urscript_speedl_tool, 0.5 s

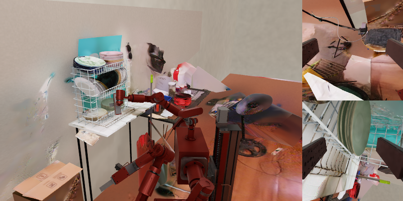R -294 678 1742, -25 41 87, -11 -91 40, 70. L -195 726 857, -74 66 8, 37 31 88, 94. Base. Head -60 15. Camera 794, 0 34 94, 100 0 0

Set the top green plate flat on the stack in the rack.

speedl(in_tool([0.001, -0.001, -0.004, 0.00, 0.00, -0.01]), a=5) # right
rq_move(65) # right
speedl(in_tool([0.000, 0.000, 0.000, 0.00, 0.00, 0.00]), a=5) # left
rq_move(0) # left
set_base([0.000, 0.000, 0.000])
set_head([0.00, 0.00])
